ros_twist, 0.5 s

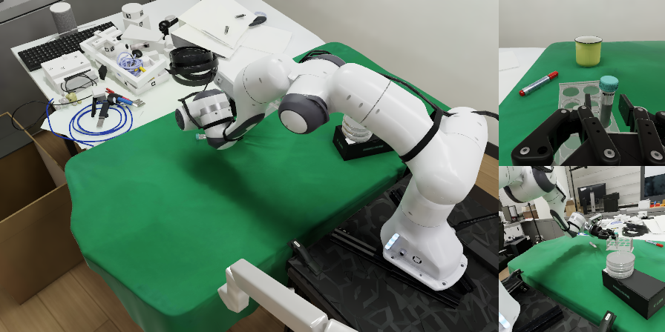R 692 -68 97, 0 -97 -23, -100 1 -5, 40. Camera -213 736 1053, 52 -43 -74, -63 -78 1

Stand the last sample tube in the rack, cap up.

twist: {linear: {x: 0.012, y: 0.111, z: 0.010}, angular: {x: 0.46, y: -0.17, z: -0.11}}
gripper: {position: 0.040}
